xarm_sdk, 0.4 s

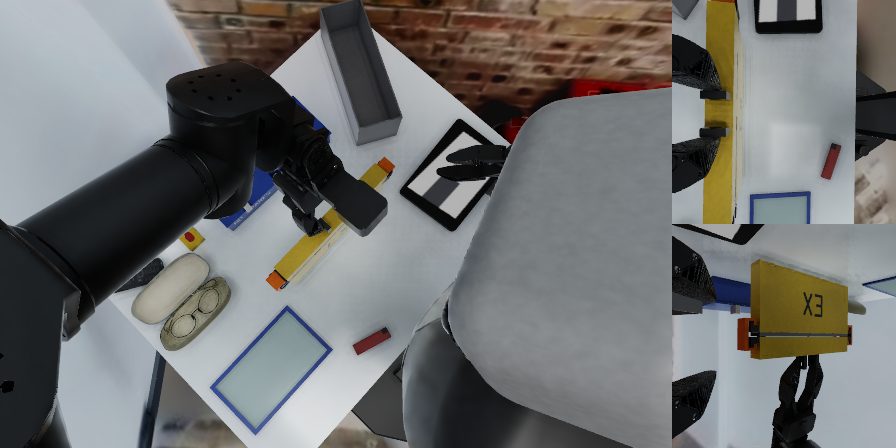R 214 -215 131, 70 71 0, 0 0 100, 68. L 288 2 185, -26 0 -96, -1 100 0, 44. Camera 183 100 854, 13 -14 -98, -72 -69 0
right.set_servo_cartesian([213.8, -215.3, 131.2, 90.0, 0.1, 135.2])
right.set_gripper_position(627)
left.set_servo_cartesian([288.1, 2.5, 184.6, 179.8, -15.2, -179.7])
left.set_gripper_position(404)

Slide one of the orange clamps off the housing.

right.set_servo_cartesian([213.9, -215.4, 131.2, 90.0, 0.1, 135.2])
right.set_gripper_position(624)
left.set_servo_cartesian([288.4, 3.3, 175.2, 179.9, -15.2, -179.7])
left.set_gripper_position(0)
